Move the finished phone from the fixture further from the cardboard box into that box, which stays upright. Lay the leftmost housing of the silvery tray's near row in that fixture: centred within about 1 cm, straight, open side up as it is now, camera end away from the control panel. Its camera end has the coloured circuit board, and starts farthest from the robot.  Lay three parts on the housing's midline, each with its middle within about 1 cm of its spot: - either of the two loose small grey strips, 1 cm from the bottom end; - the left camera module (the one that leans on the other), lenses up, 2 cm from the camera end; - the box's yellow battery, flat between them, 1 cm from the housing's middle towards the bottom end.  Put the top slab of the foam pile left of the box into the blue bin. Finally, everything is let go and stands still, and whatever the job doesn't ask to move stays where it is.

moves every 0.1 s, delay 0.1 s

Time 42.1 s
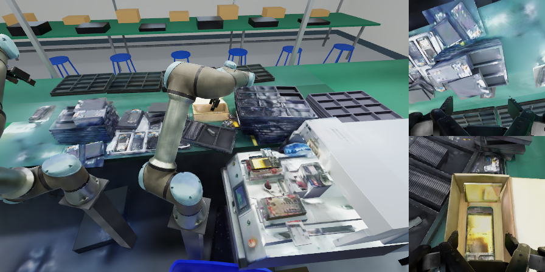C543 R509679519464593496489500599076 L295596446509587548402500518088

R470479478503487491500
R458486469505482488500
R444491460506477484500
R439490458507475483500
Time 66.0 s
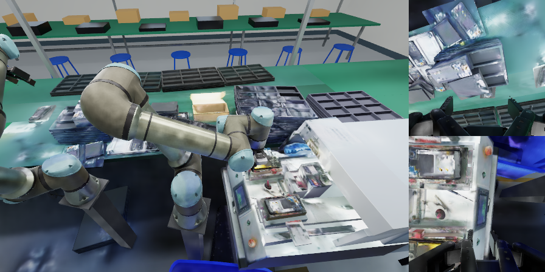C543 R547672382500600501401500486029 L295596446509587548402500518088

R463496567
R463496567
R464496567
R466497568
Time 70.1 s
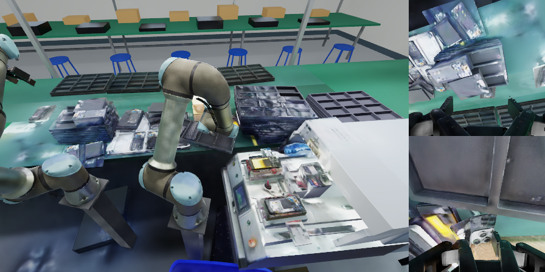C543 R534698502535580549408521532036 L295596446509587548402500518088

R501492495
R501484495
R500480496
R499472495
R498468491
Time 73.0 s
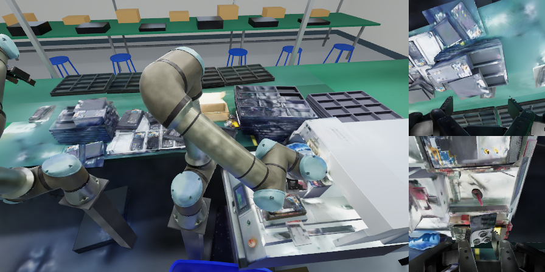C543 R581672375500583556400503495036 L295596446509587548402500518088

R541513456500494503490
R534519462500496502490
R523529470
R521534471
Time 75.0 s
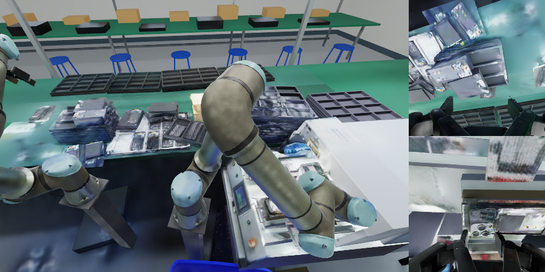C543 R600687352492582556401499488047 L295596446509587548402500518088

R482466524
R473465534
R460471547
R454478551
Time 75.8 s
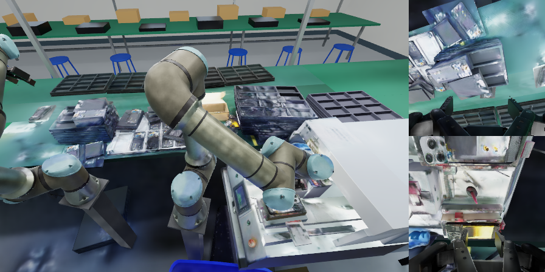C543 R574671381492582556401499488047 L295596446509587548402500518088

R446497554
R446497554
R446497554
R446497554
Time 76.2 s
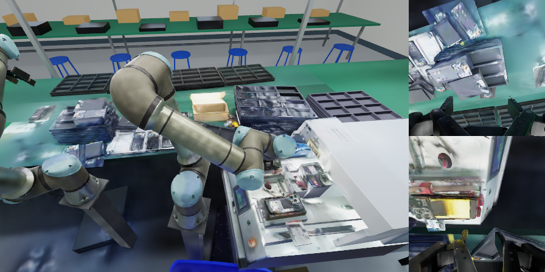C543 R554670401492582556401499488047 L295596446509587548402500518088

R447497554
R447498555
R448498556
R448498557
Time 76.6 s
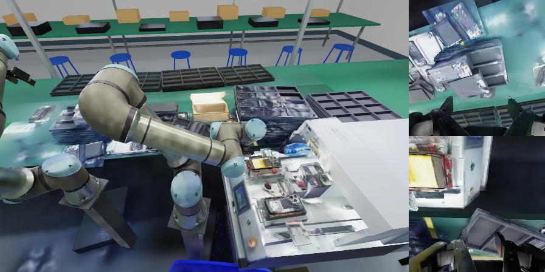C543 R535669421492582556401499488047 L295596446509587548402500518088

R451498559
R452500560498500500500
R455501562493500499500
R457500563488500498500
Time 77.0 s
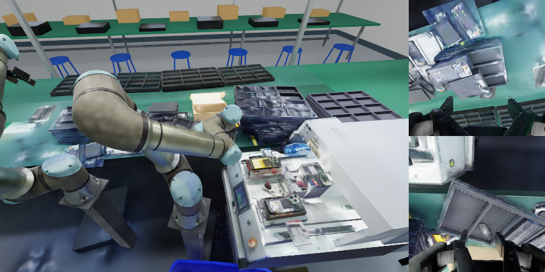C543 R518669442493583555401499488047 L295596446509587548402500518088

R461500564485500498506
R462501565485500498506
R465502567485501498508
R466502568485501498500
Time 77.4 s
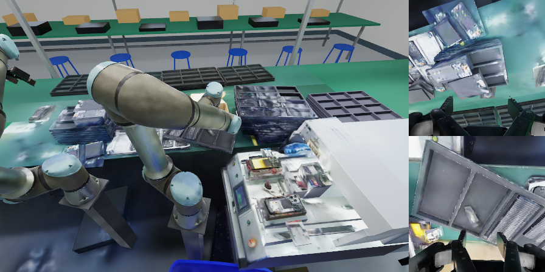C543 R504669466495592539401500488053 L295596446509587548402500518088

R468502568485501498505
R468502568485500498500
R469505569487500498500
R469507569489500498500
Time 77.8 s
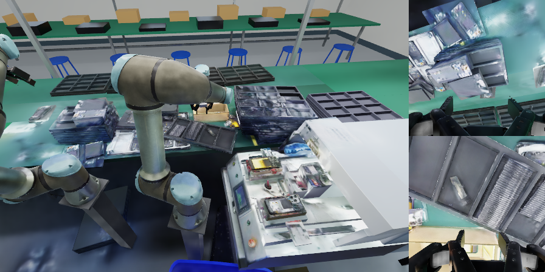C543 R492669491497598521401500489058 L295596446509587548402500518088

R474510561494500499500
R479510554
R487509537
R490506526
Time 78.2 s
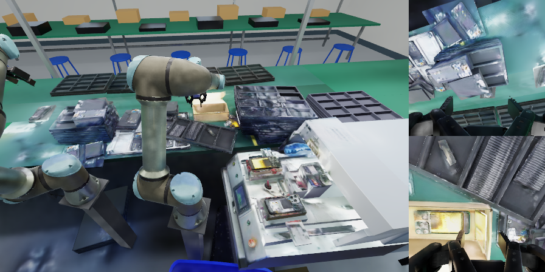C543 R484672513499599514401500489058 L295596446509587548402500518088

R495504510
R498502505
hold
hold
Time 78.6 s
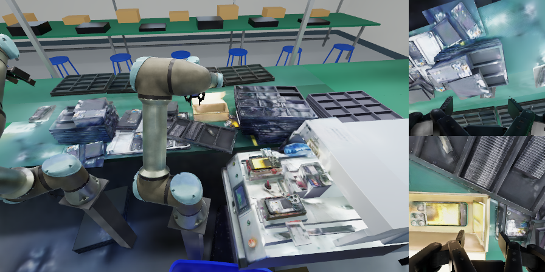C543 R482673517499599514401500489058 L295596446509587548402500518088

R498502500504500501500
R496502501507501502500
R491502500517501506500
R487501502525501508500
R482502501534501511500
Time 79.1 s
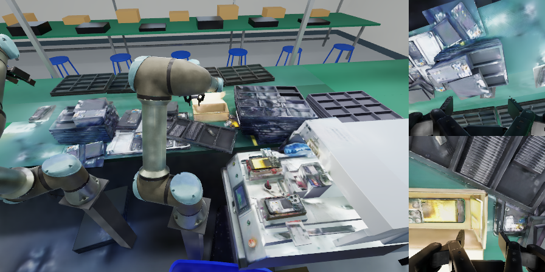C543 R480674518495596527401498489058 L295596446509587548402500518088

R480502502537502511500
R484502500534502511500
R488503500528502509500
R492515500515501505500
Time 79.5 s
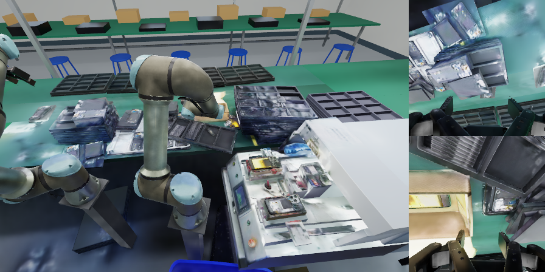C543 R474675518485574566401490488058 L295596446509587548402500518088

R494523500507500502500
R497526500
R499523499
R499517499
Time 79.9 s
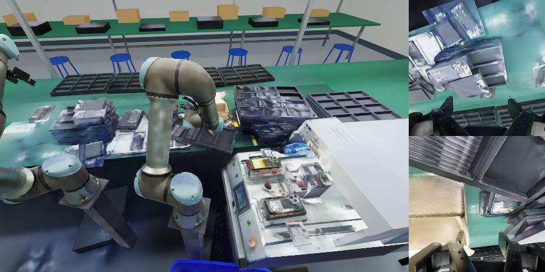C543 R472682519483566573401488488058 L295596446509587548402500518088

R499513499
R499506500
R499504500
R502502500
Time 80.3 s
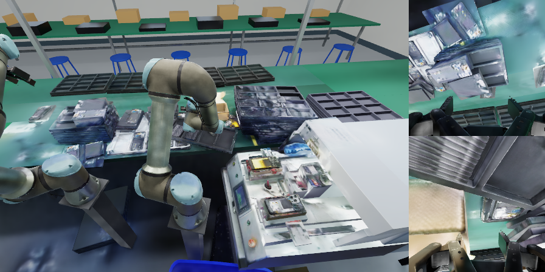C543 R472685519483566573401488488058 L295596446509587548402500518088

R505501500
R509500500
R511499501
R513500501
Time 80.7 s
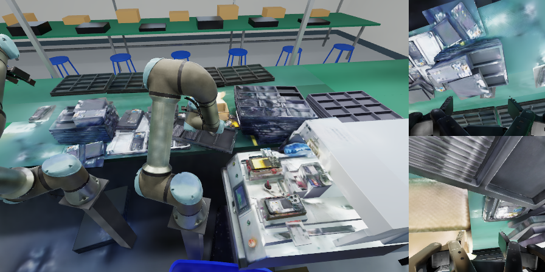C543 R474685519483566573402488487058 L295596446509587548402500518088

R514500501
R516501501
R516501501
R515501501
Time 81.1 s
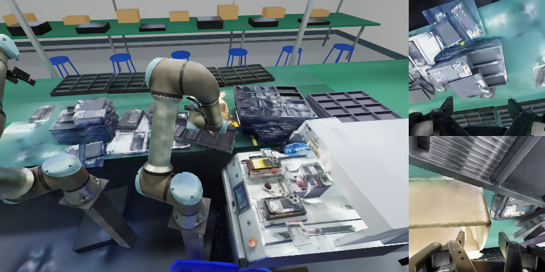C543 R479684519483566573401488488058 L295596446509587548402500518088

R514501502
R508492501
R504482501
R501475500
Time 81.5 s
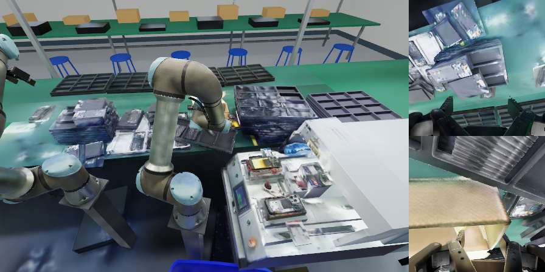C543 R483683520483566573401488488058 L295596446509587548402500518088

R502476501499500500500
R502485500492498502492
R502492500485496503492
R503498499474493505476
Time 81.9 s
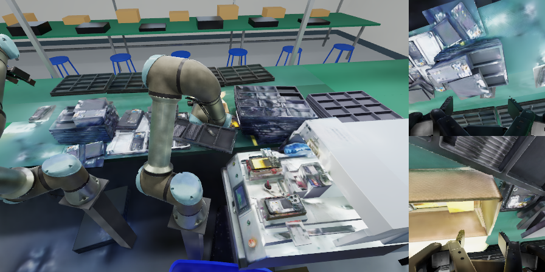C543 R484677519481571568402486487054 L295596446509587548402500518088

R505498498469491506483
R507498498464490507466
R507499497463490508480
R506501498466491507470
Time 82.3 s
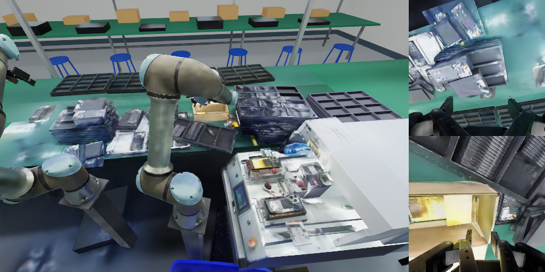C543 R486676519468589533405472485026 L295596446509587548402500518088

R505501497471492506485
R503501498481495504484
R502501499487497503495
R500501500494498501500
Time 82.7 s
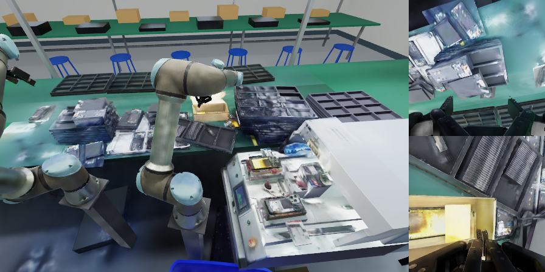C543 R488676518460592499409460489002 L295596446509587548402500518088

hold
hold
hold
hold
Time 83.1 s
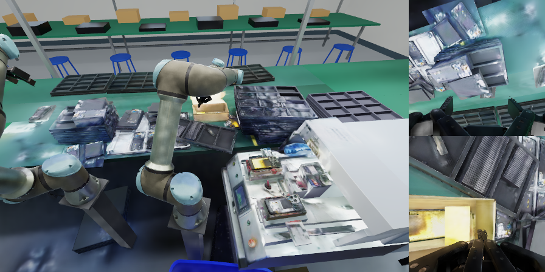C543 R488676517460591495409459489000 L295596446509587548402500518088

R504505501500500502500
R508510501500500503500
R509518501500500504500
R506523501499500504500
R495531499
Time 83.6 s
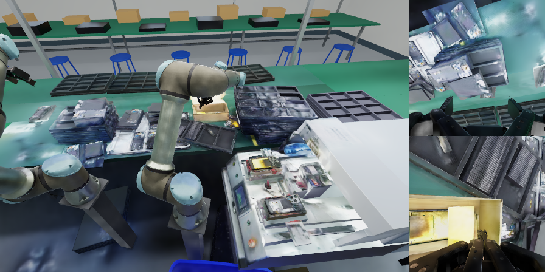C543 R490681518456590495411456489000 L295596446509587548402500518088

R487536498
R482535497
R484532498
R487525498
